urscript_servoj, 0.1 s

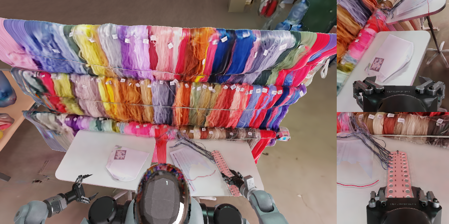R joints -149 42 83 133 53 -22 -15, 304 -362 10, 71 26 -66, 33 -94 -1, 59. L joints 169 -70 -112 -130 -31 -31 53, 174 391 117, 63 -44 -64, -78 -36 -51, 101. Camera -94 -19 1076, 63 3 -77, 4 -100 0
servoj([-2.5965, 0.7361, 1.4532, 2.3193, 0.9266, -0.3817, -0.2643]) # right
rq_move(108) # right
servoj([2.9563, -1.2141, -1.9538, -2.2627, -0.5366, -0.5418, 0.9262]) # left
rq_move(3) # left

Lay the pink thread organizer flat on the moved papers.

servoj([-2.5913, 0.6535, 1.5341, 2.3189, 0.9289, -0.3996, -0.3749]) # right
rq_move(141) # right
rq_move(0) # left
